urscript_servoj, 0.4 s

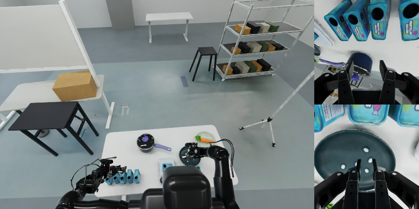R joints 97 -11 -51 75 -9 19 -22, 400 -192 68, 18 0 -98, -1 100 0, 24. L joints -105 85 56 -102 78 -13 -18, 317 357 176, 48 -39 -79, 29 92 -27, 56. Camera -77 63 1296, 69 0 -73, -3 -100 -3
servoj([1.6944, -0.1835, -0.8957, 1.3016, -0.1533, 0.3338, -0.3822]) # right
rq_move(186) # right
servoj([-1.8242, 1.4896, 0.9837, -1.7779, 1.3600, -0.2281, -0.3141]) # left
rq_move(93) # left

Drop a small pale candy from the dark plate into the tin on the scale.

servoj([1.6734, -0.1818, -0.8943, 1.2790, -0.1490, 0.3348, -0.3798]) # right
rq_move(182) # right
rq_move(91) # left
